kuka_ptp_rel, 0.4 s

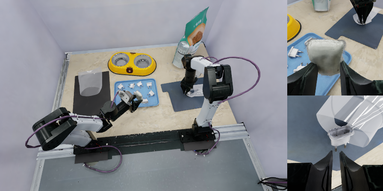R joints 2 105 70 -60 8 45, 277 -296 45, -8 -14 -99, -68 -72 16, 12. L joints -55 76 11 64 -2 0, 213 15 141, 61 -79 -2, -79 -61 0, 34. Camera -190 12 889, 49 -3 -87, -10 -99 -2

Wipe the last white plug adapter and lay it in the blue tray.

R: PTP_REL {A1 0.01, A2 0.58, A3 0.08, A4 -0.13, A5 0.01, A6 0.02}
R: GRIP(11.8)
L: GRIP(0.0)
